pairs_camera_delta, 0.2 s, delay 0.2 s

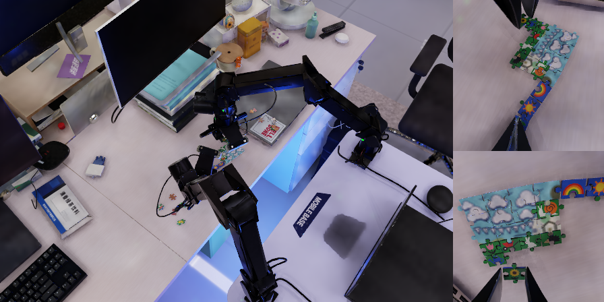R -9 -44 1444, 0 55 84, -87 42 -27, 19. L -53 63 1398, 25 -26 93, 94 28 -17, 0. Camera 1219, 0 -55 -84

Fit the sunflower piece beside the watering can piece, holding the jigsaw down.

R: position x=+3 y=+6 z=+8 rotation rx=+0.0 ry=-6.1 rz=-9.3 grip=-6 | L: position x=+0 y=+0 z=+0
